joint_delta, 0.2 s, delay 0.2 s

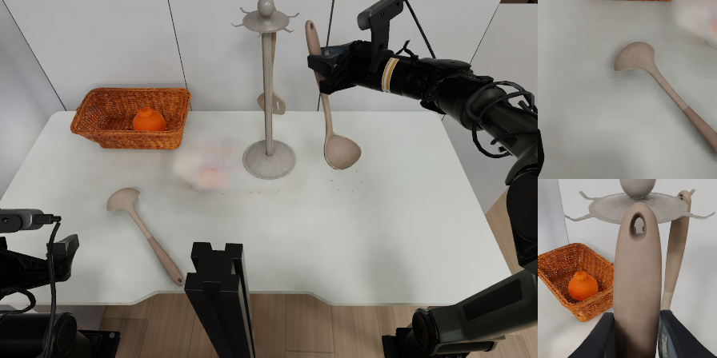R joints 5 85 -64 -88 -43 76, 415 -131 367, 66 72 -20, 74 -68 -1, 22. L joints 1 0 -27 2 64 0, 111 310 252, 81 2 -58, 2 -100 -1, 100. Camera -138 -34 711, 63 -1 -78, -1 -100 0

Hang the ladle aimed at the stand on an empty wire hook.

R514516494510516491478
